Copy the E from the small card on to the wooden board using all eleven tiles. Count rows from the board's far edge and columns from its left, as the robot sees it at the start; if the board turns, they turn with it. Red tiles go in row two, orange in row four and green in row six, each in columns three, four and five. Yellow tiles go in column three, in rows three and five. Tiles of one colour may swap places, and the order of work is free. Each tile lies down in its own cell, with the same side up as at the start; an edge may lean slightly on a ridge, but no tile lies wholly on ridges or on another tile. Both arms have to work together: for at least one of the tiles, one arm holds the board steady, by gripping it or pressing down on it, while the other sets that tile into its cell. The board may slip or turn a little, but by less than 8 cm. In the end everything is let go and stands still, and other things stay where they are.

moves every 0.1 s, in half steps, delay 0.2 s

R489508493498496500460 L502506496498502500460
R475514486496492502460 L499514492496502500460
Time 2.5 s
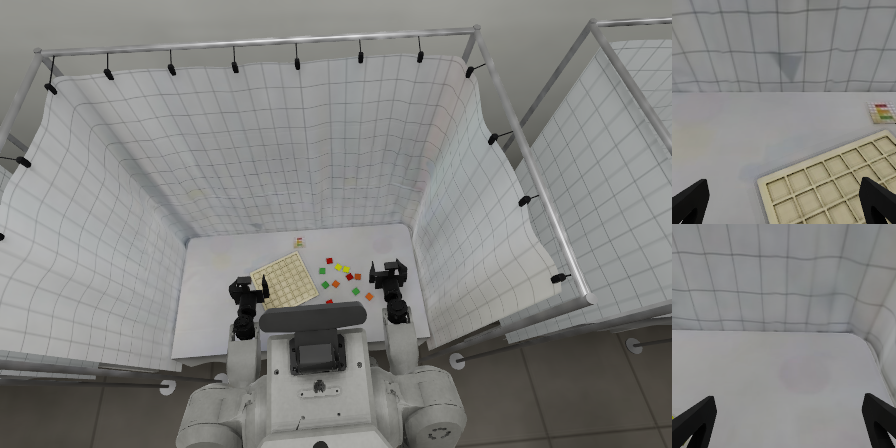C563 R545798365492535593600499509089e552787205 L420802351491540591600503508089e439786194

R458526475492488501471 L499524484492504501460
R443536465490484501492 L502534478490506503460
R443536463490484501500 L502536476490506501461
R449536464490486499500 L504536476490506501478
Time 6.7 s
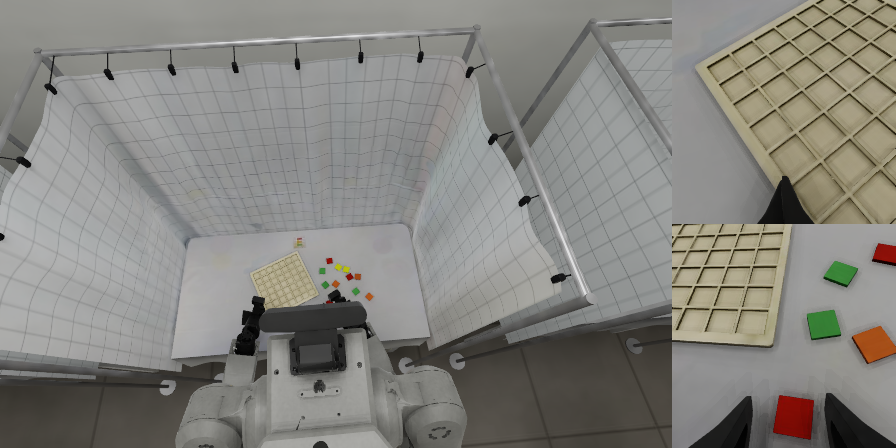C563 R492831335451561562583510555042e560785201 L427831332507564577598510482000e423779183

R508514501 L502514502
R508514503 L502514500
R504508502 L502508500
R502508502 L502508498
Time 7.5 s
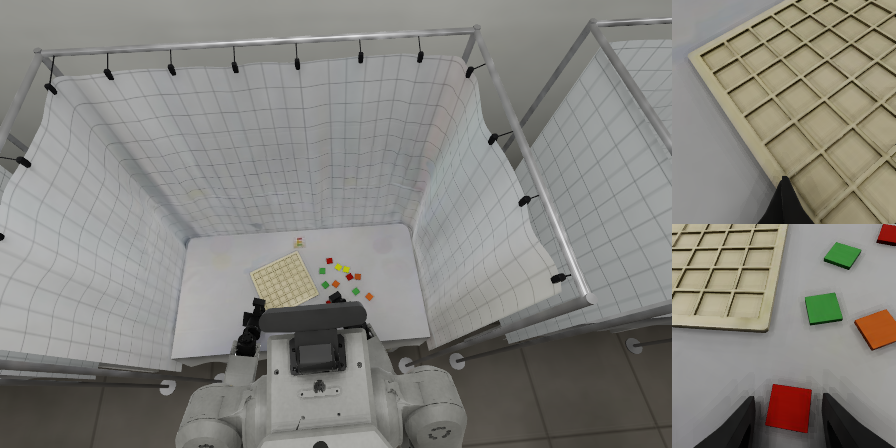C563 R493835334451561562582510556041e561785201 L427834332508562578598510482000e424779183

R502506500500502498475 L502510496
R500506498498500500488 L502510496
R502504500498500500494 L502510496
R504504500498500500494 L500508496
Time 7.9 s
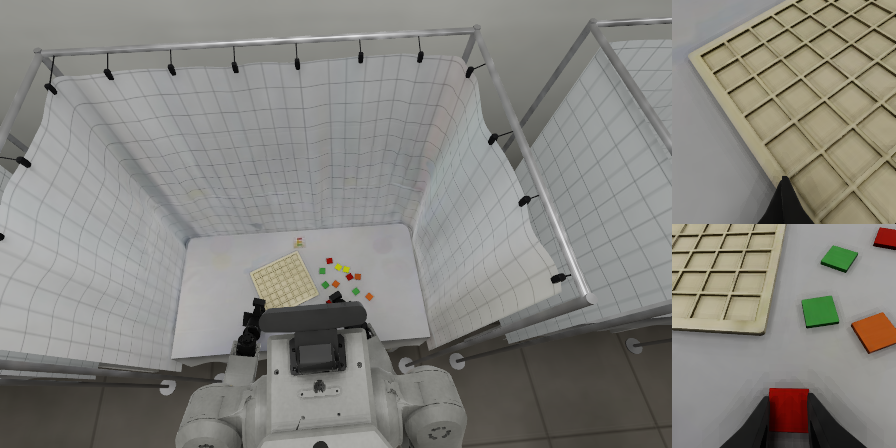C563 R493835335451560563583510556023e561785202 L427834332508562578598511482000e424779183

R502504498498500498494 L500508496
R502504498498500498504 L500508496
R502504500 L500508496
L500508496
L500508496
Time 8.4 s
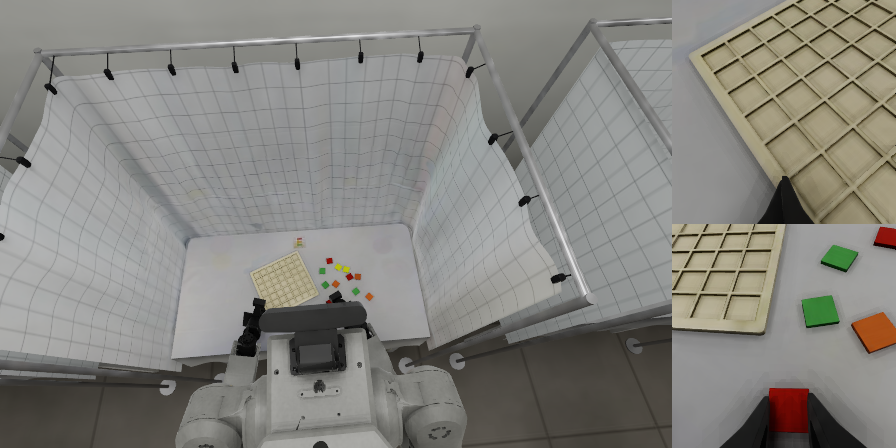C563 R493835335451561562582510556023e561785202 L427834332507562578598511482000e424779183

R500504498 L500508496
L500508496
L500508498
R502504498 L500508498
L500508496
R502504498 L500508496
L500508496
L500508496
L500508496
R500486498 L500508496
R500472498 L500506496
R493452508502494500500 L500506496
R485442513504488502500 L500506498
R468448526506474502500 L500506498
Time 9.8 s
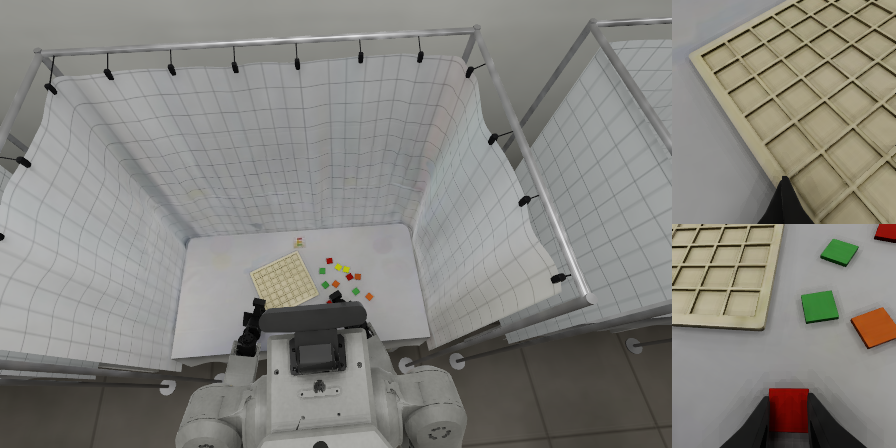C563 R493835334451563560583510556023e561785203 L427834332507562578598511482000e424779183

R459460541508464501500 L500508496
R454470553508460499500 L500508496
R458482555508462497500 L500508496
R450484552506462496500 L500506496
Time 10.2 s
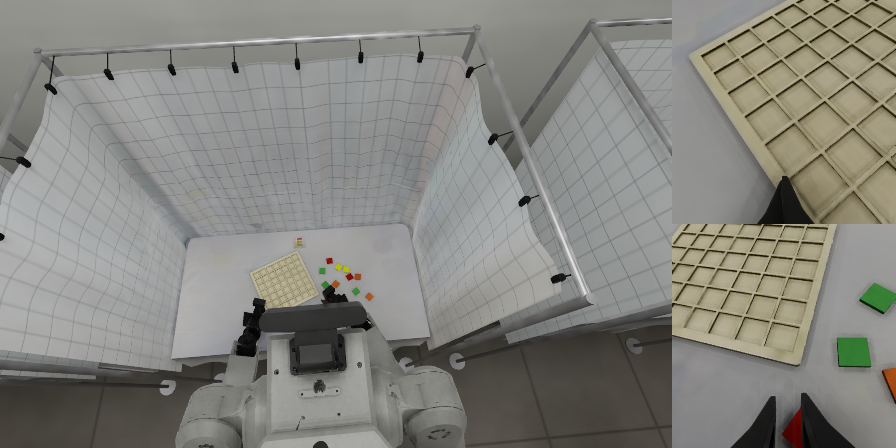C563 R486828337440562550570511570015e567788213 L427834332507562578598511482000e424779183

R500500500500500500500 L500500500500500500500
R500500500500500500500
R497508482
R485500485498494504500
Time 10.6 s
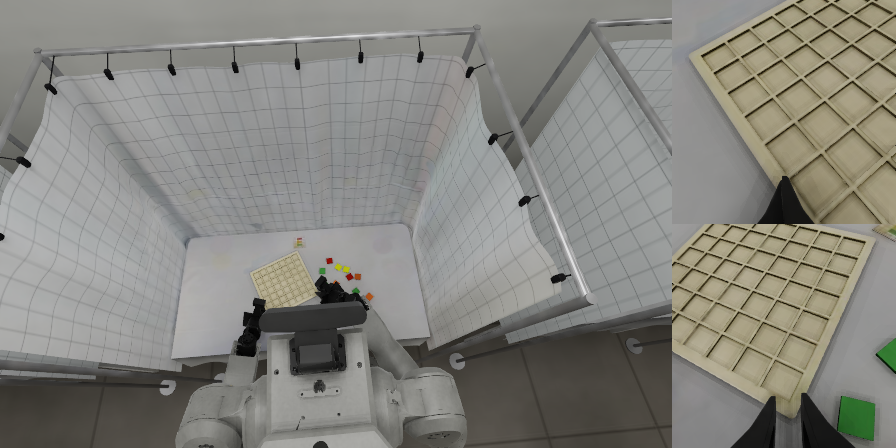C563 R481828343435564542559508580015e573792229 L427834332507562578598511482000e424779183

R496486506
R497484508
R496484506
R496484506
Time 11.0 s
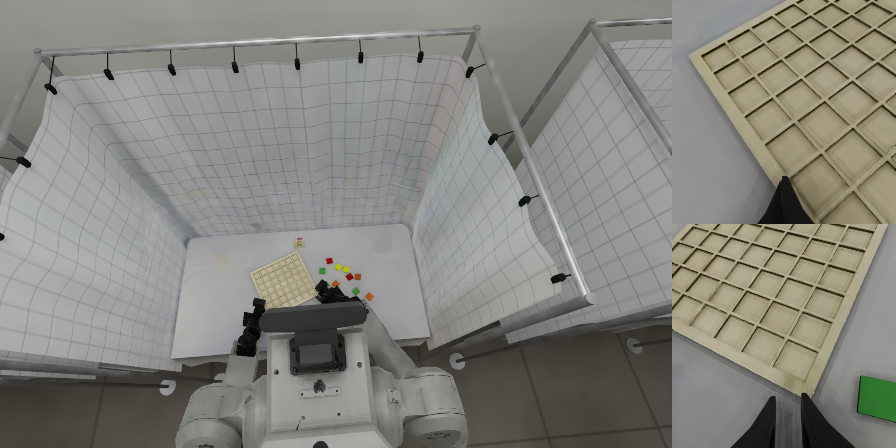C563 R481831340435565538558511581015e573791227 L427834332507562578598511482000e424779183

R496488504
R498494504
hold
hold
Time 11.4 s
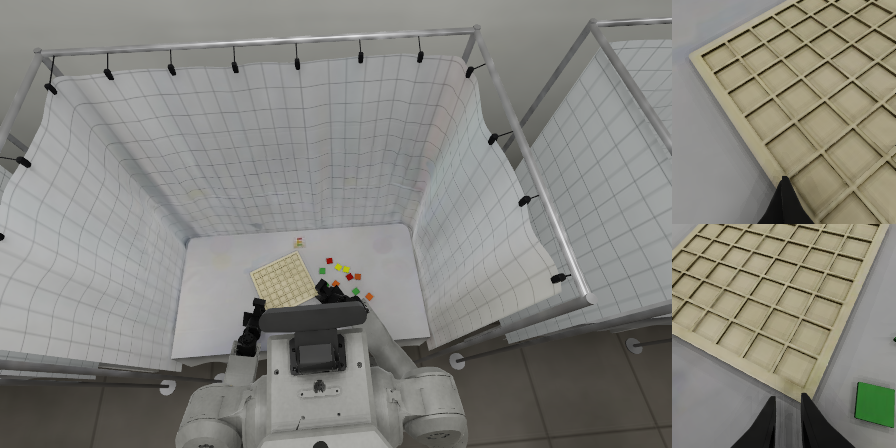C563 R480829340434564539557510581015e573791227 L427834332507562578598511482000e424779183

hold
R511496493502506500529
R521492486502514500529
R537490467500524502516
R540494451498524502500
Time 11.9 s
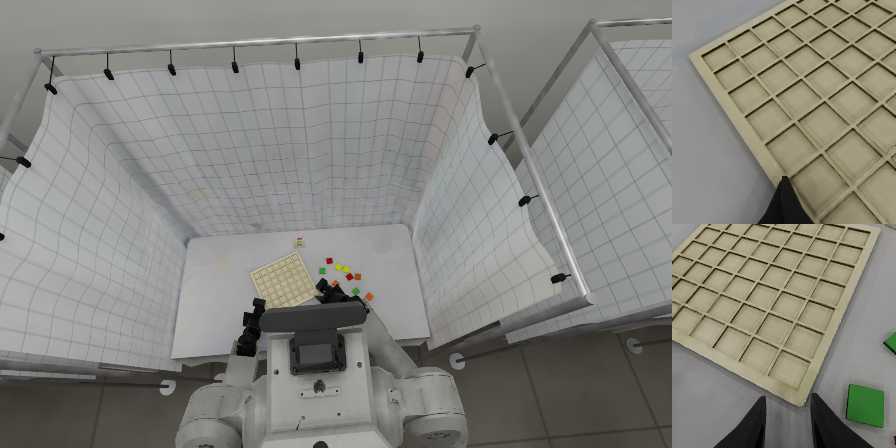C563 R482828342435563542560508580034e573791225 L427834332507562578598511482000e424779183

R534494449498522502500
R521498466498514502500
R518498475498512502500
R520496481500514502500
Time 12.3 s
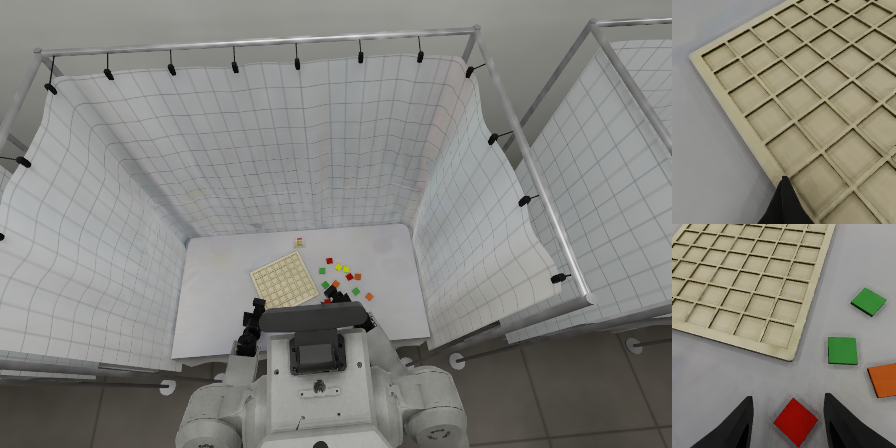C563 R489826335442563552571509570043e571787210 L427834332507562578598511482000e424779183

R520496481500514502500
R510502475498510502500
R510500481498510500500
R511498487500508500500
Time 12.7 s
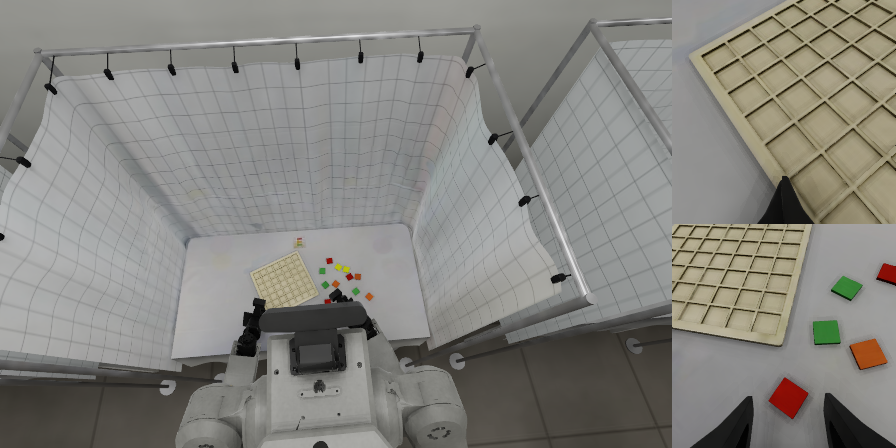C563 R493824332446562557577509563043e568784203 L427834332507562578598511482000e424779183

R511498487500508500500
R511500487500508500500
R511500487500508500500
R505502490
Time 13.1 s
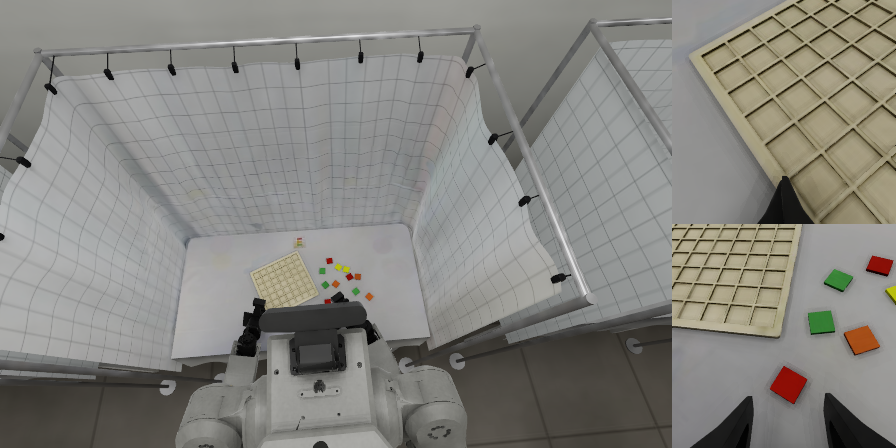C563 R495824330449561561581509558043e566782198 L427834332507562578598511482000e424779183

R502504494
hold
hold
hold
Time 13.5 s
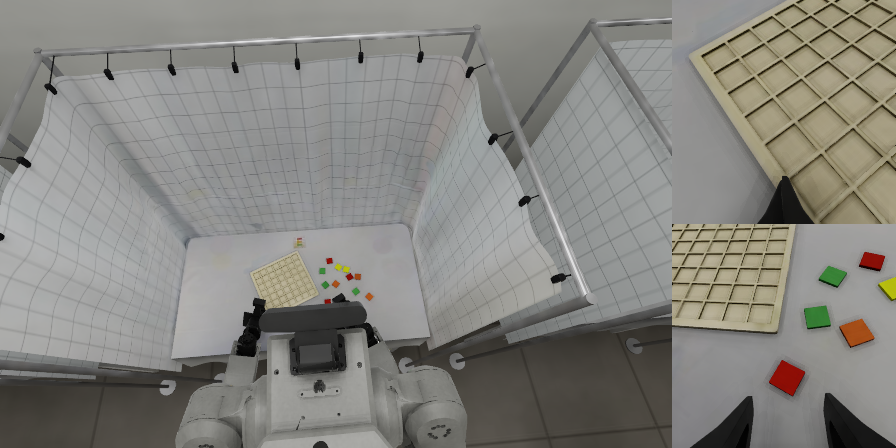C563 R496823329451561562582509556043e565781196 L427834332507562578598511482000e424779183

R498500500500498502500e500500502
R490498503500492502500e503506510
R481496511502486504500e506512523
R471494518506478504500e511518537
R466494523508470505500e514524549
R466494523508464505500e517526560
R466492523508462505500e521526568
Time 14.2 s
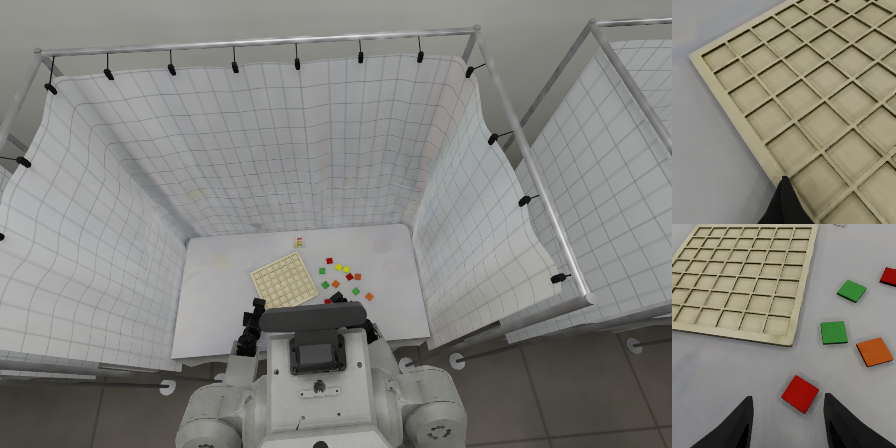C563 R492822331442558557575511565043e565783200 L427834332507562578598511482000e424779183

R470492522508458503500e522526572
R476494518508454501500e522526578
R485498517506454498500e522522580
R493500515504454496500e522520582
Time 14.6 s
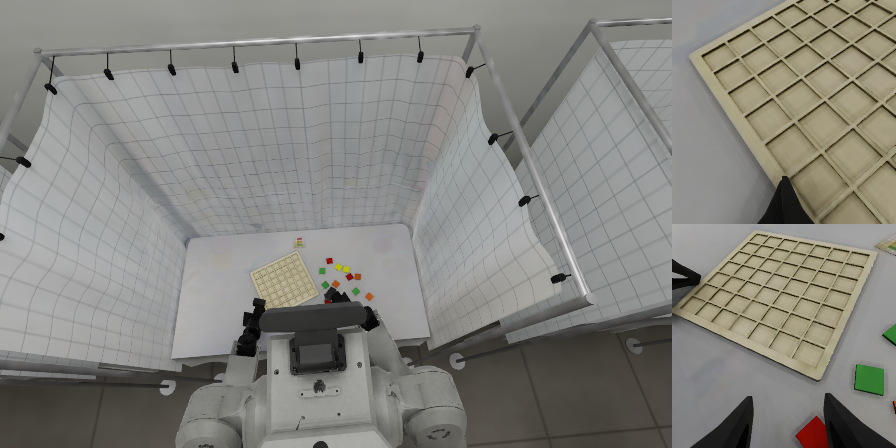C563 R485821333425553540552510584043e569788212 L427834332507562578598511482000e424779183

R503500512502456494500e524516582
R511500511503458492500e522512580
R519500510501460492500e520508574
R523502510499464492500e519506570
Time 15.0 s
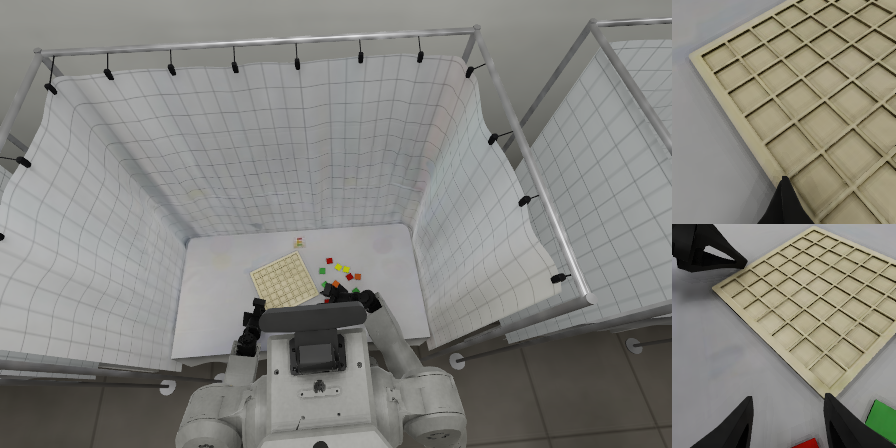C563 R483821334417554515523508597043e573791227 L427834332507562578598511482000e424779183

R525502510499470490500e515504561
R525502510499476490500e514502551
R519500508498482494500e509500537
R514500505500488496500e506500525
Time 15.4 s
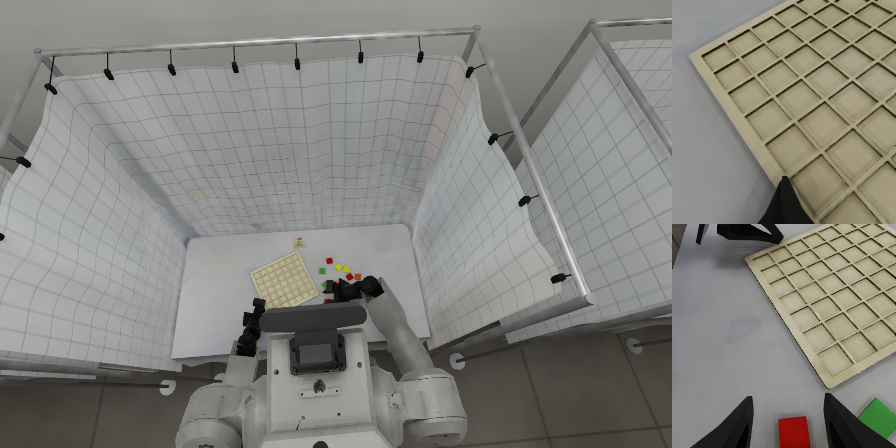C563 R488821335419559494499509600043e576792239 L427834332507562578598511482000e424779183

R506500502e503500512
hold
hold
hold
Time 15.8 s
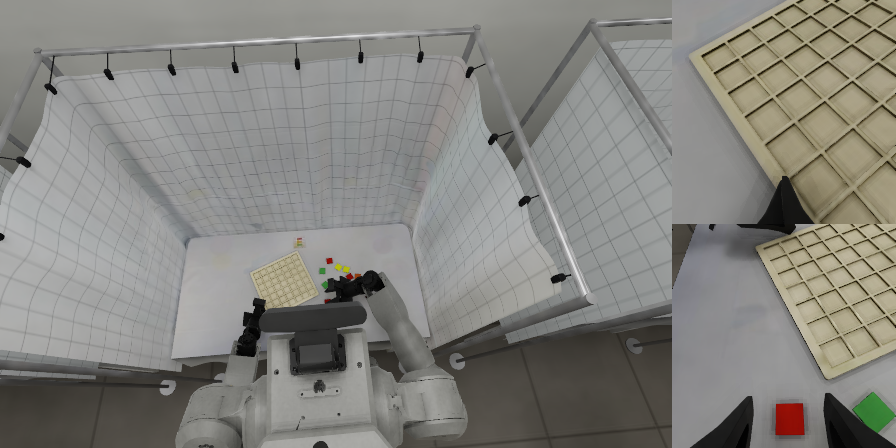C563 R490821335421561489493509599043e577793243 L427834332507562578598511482000e424779183

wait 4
R498510500500500500495
R498520500500500500495
R496530498
R494534496500498500500
R496536494
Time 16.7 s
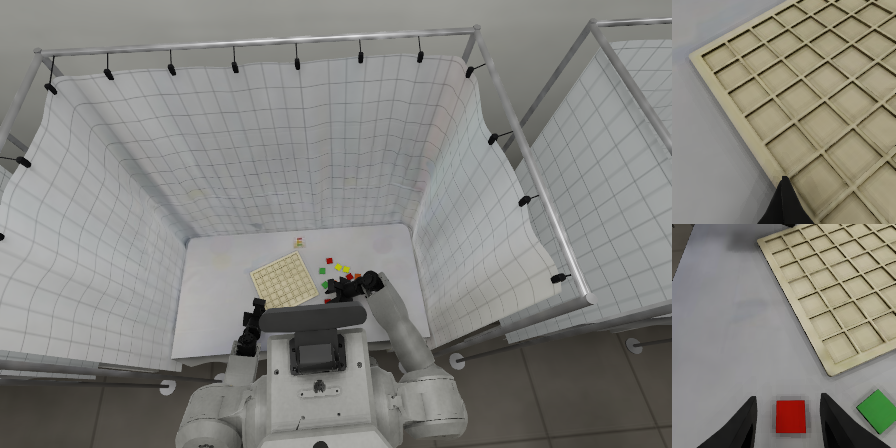C563 R490824335422561487491510599038e577793243 L427834332507562578598511482000e424779183

R498534494
R498526498
R496522498
R496520496
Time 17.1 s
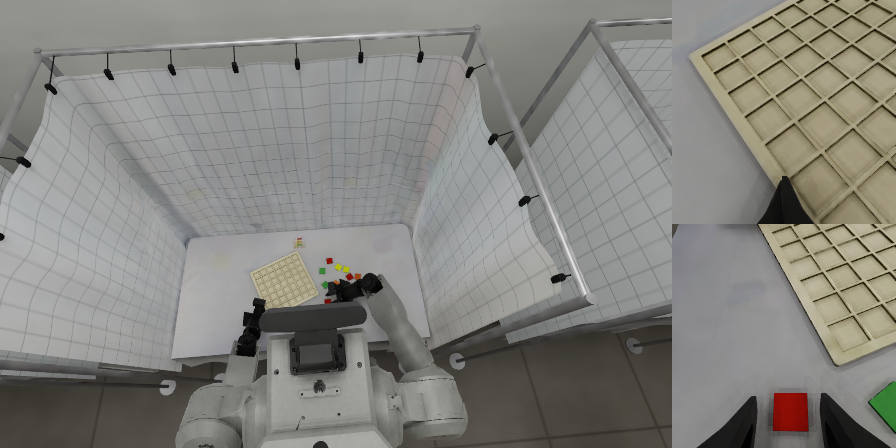C563 R490830335422562487490509599038e577793243 L427834332507562578598511482000e424779183

R498518496
R498516496
R498512496
R496512498
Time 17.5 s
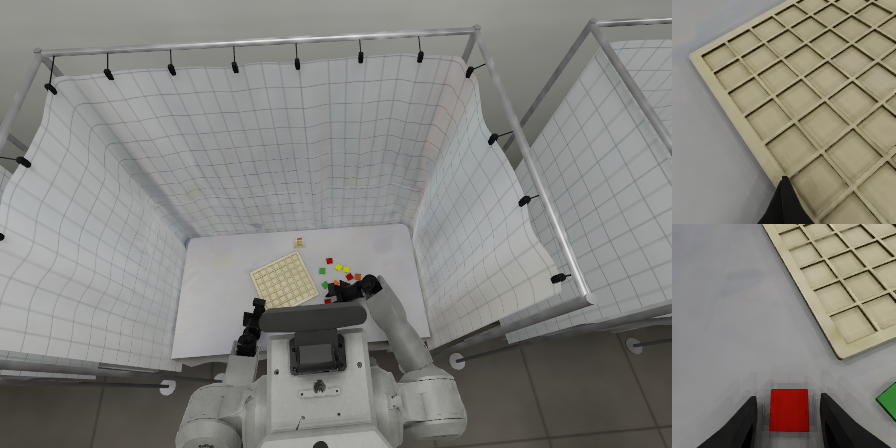C563 R490834334422562487490509599038e576793243 L427834332507562578598511482000e424779183

R496514500
R496512500
R496508500498500500478
R498508500498502500478
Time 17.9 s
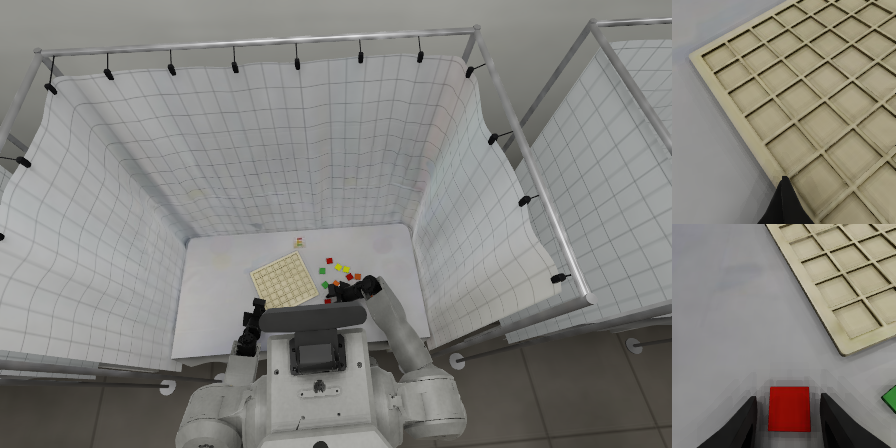C563 R490835334422561487490509599038e576793243 L427834332507562578598511482000e424779183

R498508496498502500489
R500508496500502498494
R500508496500502498494
R500506496498500498494
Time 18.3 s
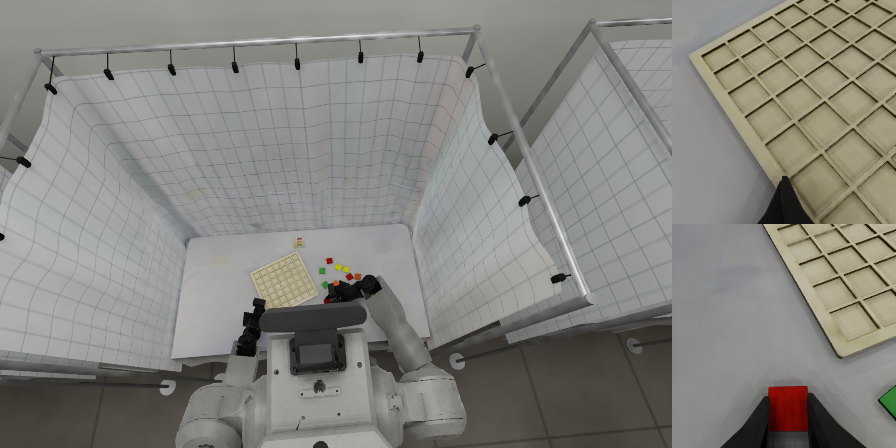C563 R490835335422561486490509599022e575793243 L427834332507562578598511482000e424779183

R498506496498500500504
R500506498
R500506498
R500506496
R500506496
R500506496
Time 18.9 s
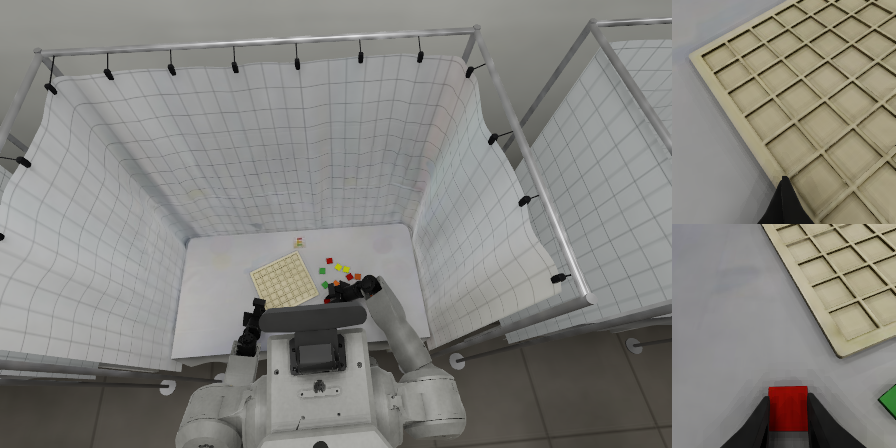C563 R490835335422561487490509599022e575793243 L427834332507562578598511482000e424779183

R500506496
R500506498
R500506498
R500506496
R500506498
R500506498
R500506498
R500488498
R500472498
R490454505502498498500
R479442514504494500500
R457450533506490502500
R446462552506488502500
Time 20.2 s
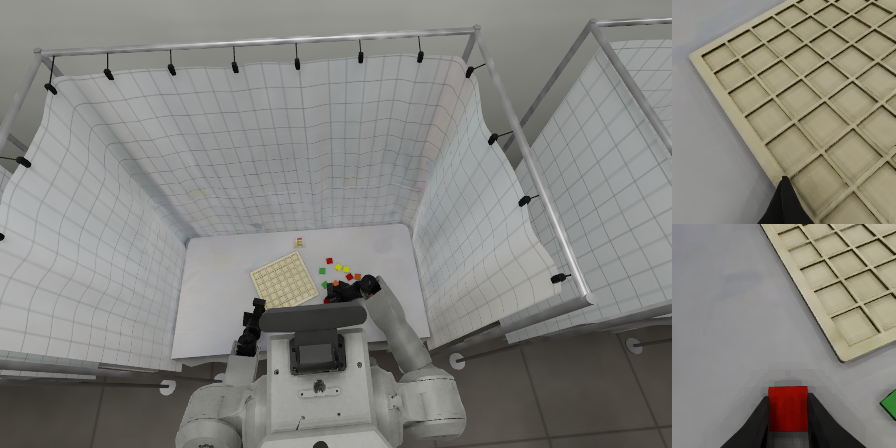C563 R489833334423562486491511599022e575793244 L427834332507562578598511482000e424779183

R450470550506490502500
R448476548506490502500
R446484550506488500500
R444488548504488498500
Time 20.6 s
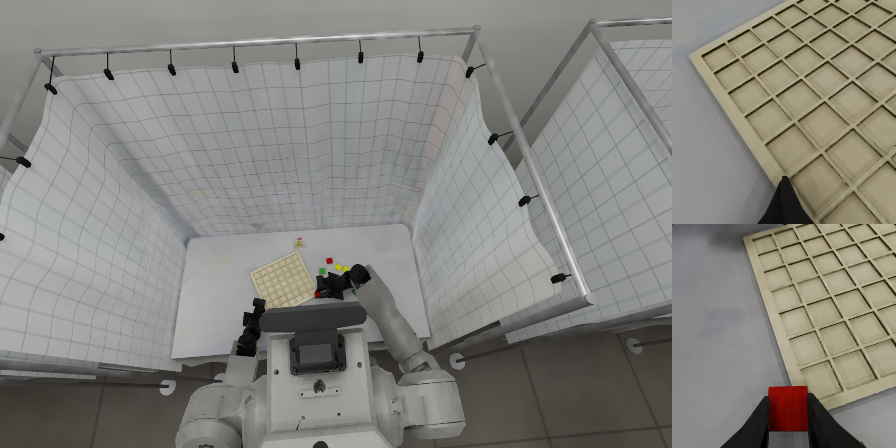C563 R479828341424563482484508598022e570794255 L427834332507562578598511482000e424779183

R441480556506490500500
R439478555506490500500
R442480550506488498500
R442482550506488498500e466486578
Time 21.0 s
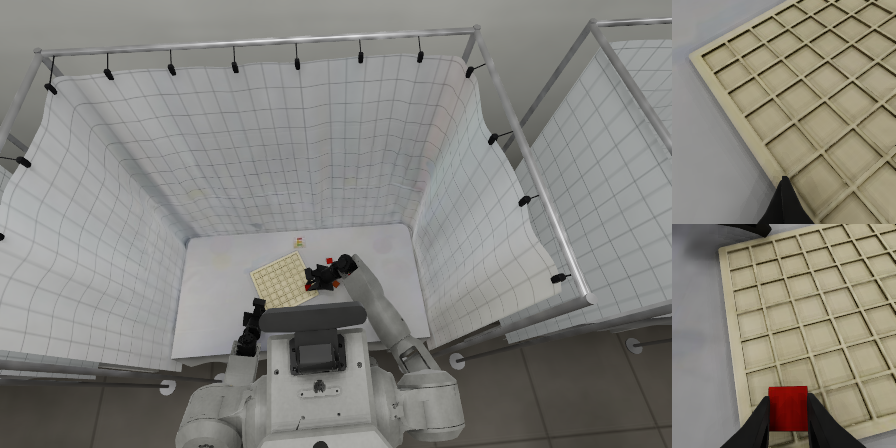C563 R469829349427565478477507597022e562794267 L427834332507562578598511482000e424779183

R440480553508488499500e464482579
R446480554508490497500
R441478556508490497500
R437480555508488497500
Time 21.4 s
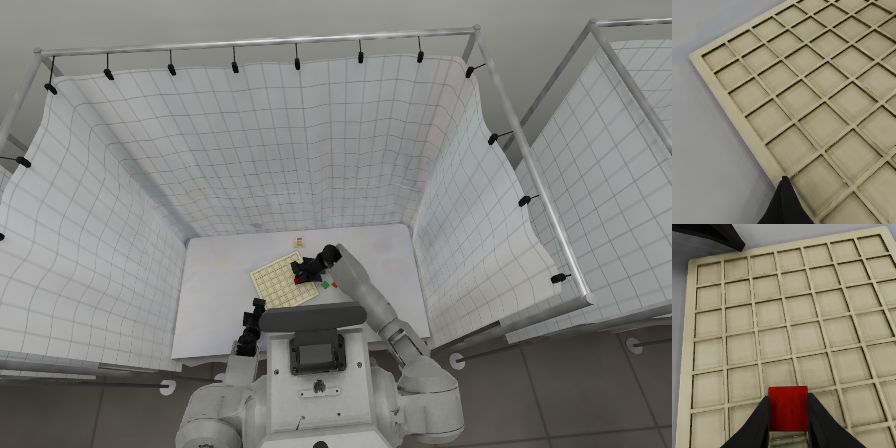C563 R458829356432568473469505595022e555792280 L427834332507562578598511482000e424779183

R444482546506488496500
R449482542508488497500
R457486537508490495500
R468488530506492496500
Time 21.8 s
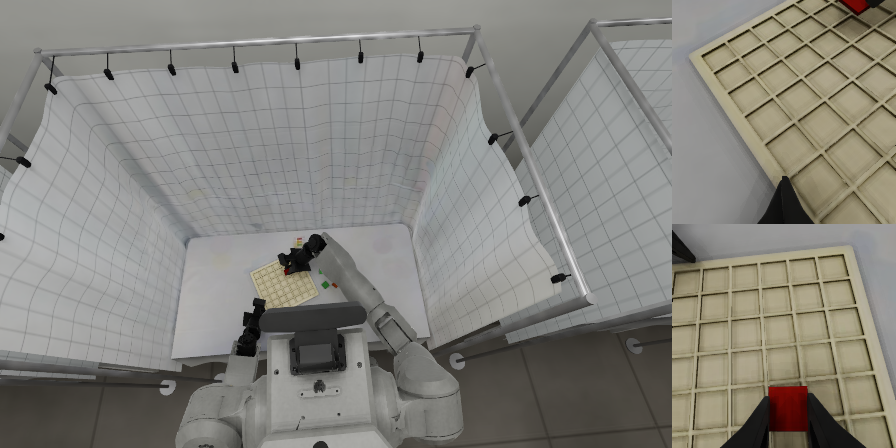C563 R447829365437572472462502593022e545788291 L427834332507562578598511482000e424779183

R476490524504494498500e489480537
R480494519504494498500e493482534
R483494511
R486492505
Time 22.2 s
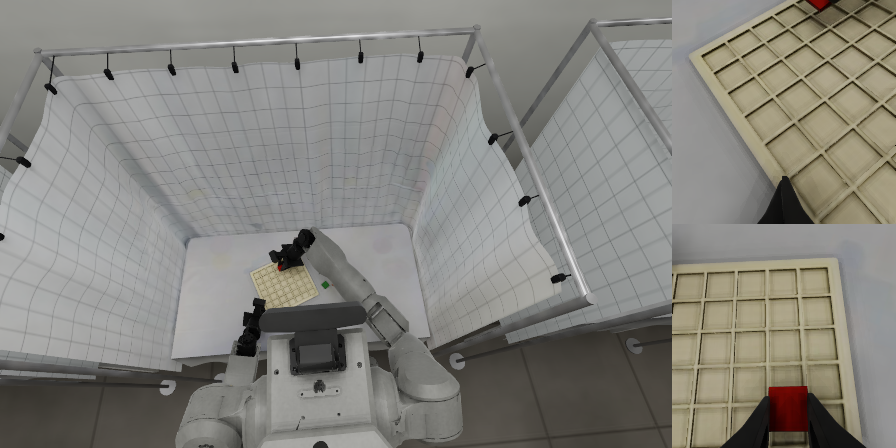C563 R441830368442576471457501590022e540785298 L427834332507562578598511482000e424779183

R486494497
R488496495
R488494495
R487494493
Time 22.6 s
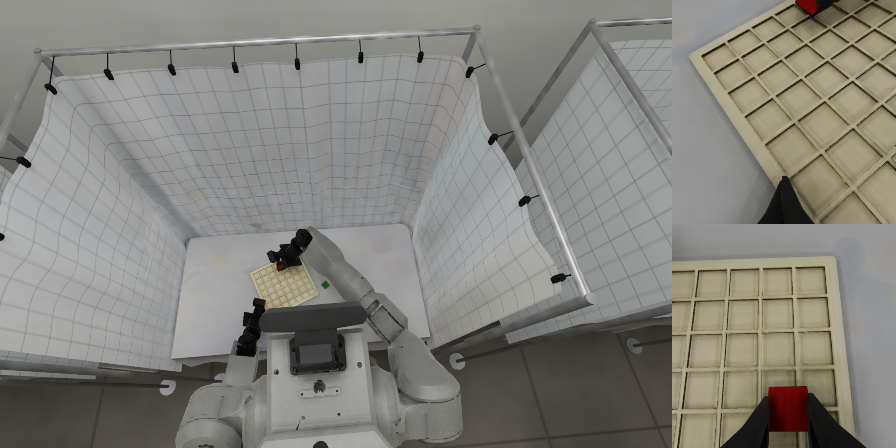C563 R440831369442577471456501590022e539784300 L427834332507562578598511482000e424779183

R487496493
R492494497
R494492498
R498492502
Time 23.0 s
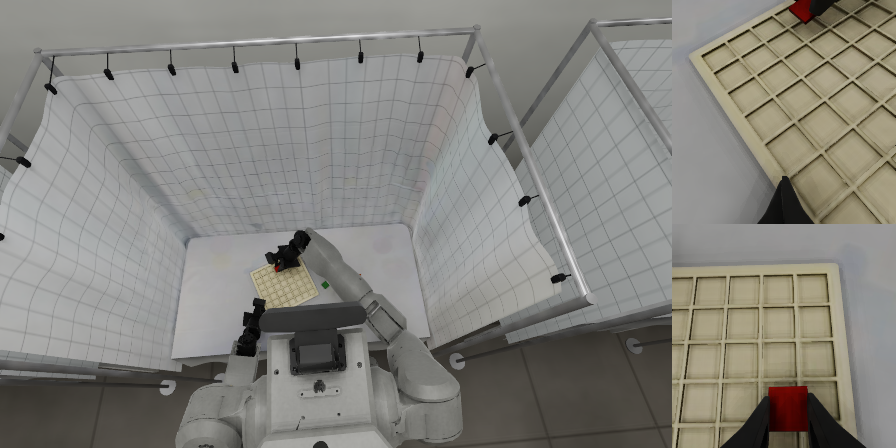C563 R438831368442577471456501590022e538784299 L427834332507562578598511482000e424779183

R498492502
R498490502
R498490502
R498492502
R500496502
R500496502
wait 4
R494492502
R488486503
R484496497
R483504493
R487512489
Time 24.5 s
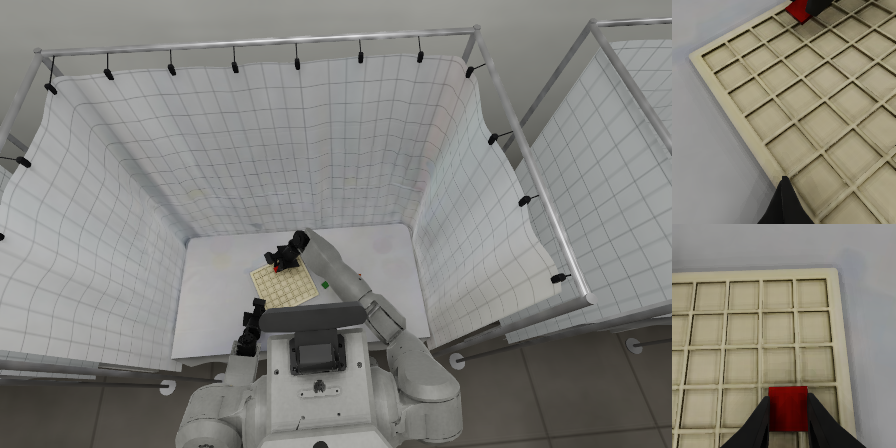C563 R437830367442576471456501590022e537784299 L427834332507562578598511482000e424779183

R491512489
R493514489e504498502
R495514492e506498504
R496512494
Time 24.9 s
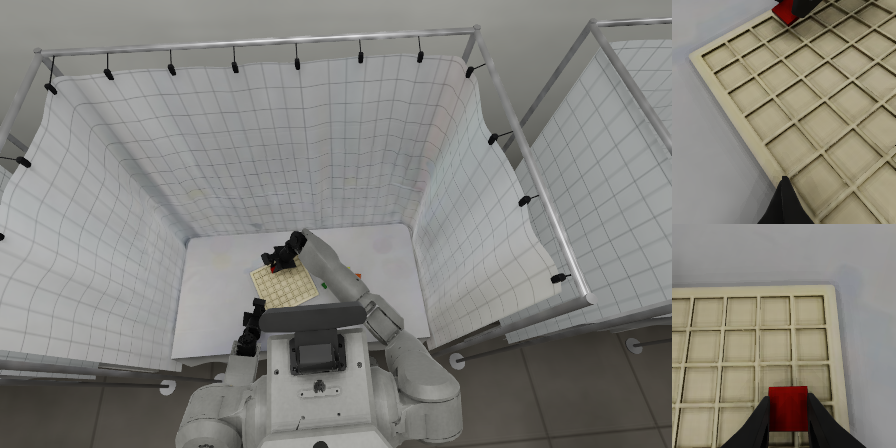C563 R434830366441576472456500590022e536784299 L427834332507562578598511482000e424779183

R496508500
R498504502
hold
hold
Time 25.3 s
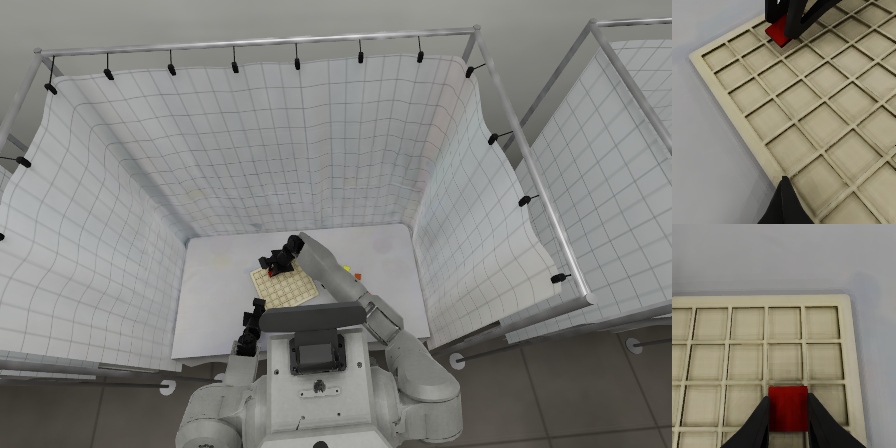C563 R432832363442576471455500589022e536784299 L427834332507562578598511482000e424779183

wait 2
R504508502 L500504498
R508512505 L500506498
R508512499 L500504498
R507508492 L500504498
R505504490 L498504498
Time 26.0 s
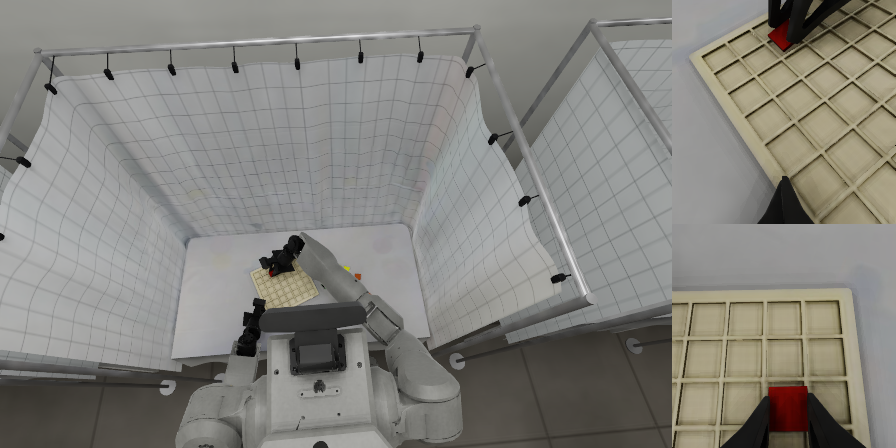C563 R432834364442576471456501590022e536784299 L427834332507562578598511482000e424779183

R505504488
R499504488
R493504489
R489504491 L500504498
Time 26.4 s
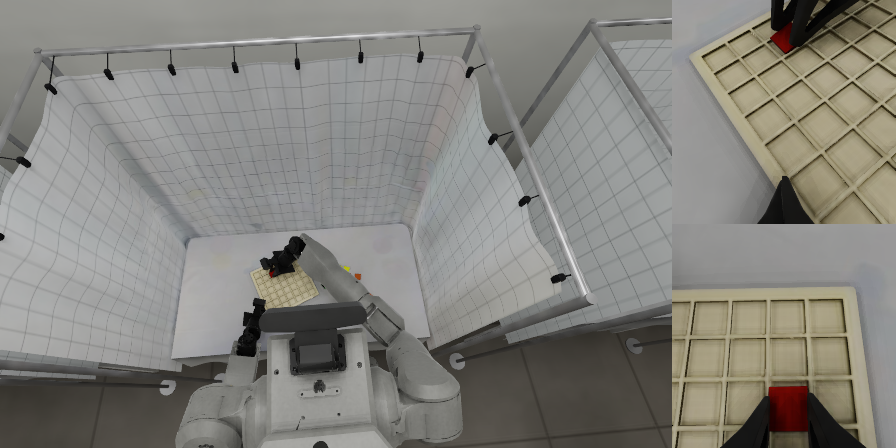C563 R433834363441576472456500590022e537784298 L427834332507562578598511482000e424779183

R489504493e500496506
R496502496e505496508
R500502500
hold
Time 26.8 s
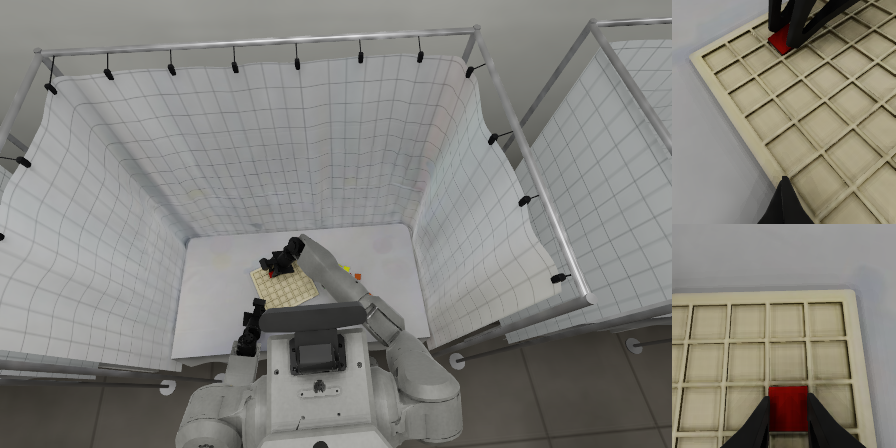C563 R432834363441576472456500590022e537784298 L427834332507562578598511482000e424779183

hold
hold
hold
hold
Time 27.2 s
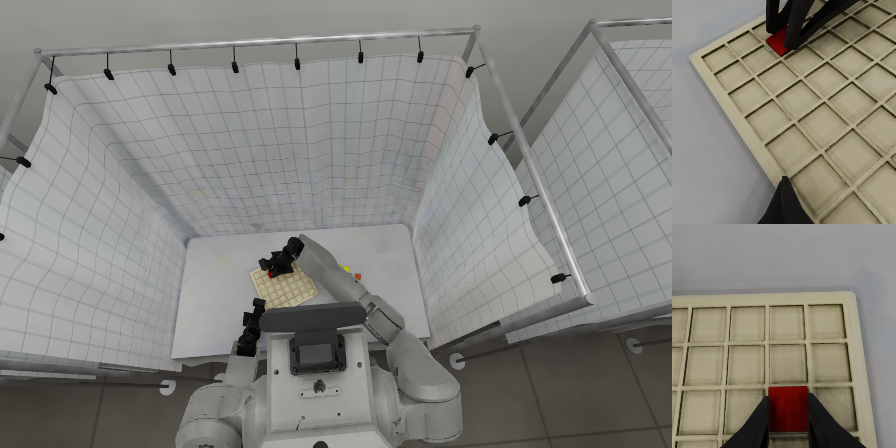C563 R432834363441576472456500590022e537784299 L427834332507562578598511482000e424779183

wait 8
R502498500500500500514
R502498500500500500510
R500488500500500500506
R498478500
R510470503500506502500
